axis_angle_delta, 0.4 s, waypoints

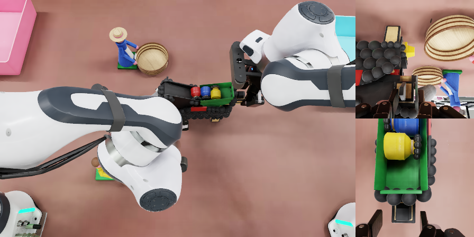R 367 -176 153, -1 18 -98, 100 4 0, 52. L 302 64 163, 77 5 -63, -5 100 1, 26. Camera -4 -1 896, 36 3 -93, 3 -100 -2

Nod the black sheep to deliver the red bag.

right position: 0.4 0.6 -0.5; rotation: -0.49 -0.24 0.84 0.5; gripper: 4.4
left position: 0.7 -0.9 -1.0; rotation: -0.62 0.67 -0.40 1.1; gripper: 2.6
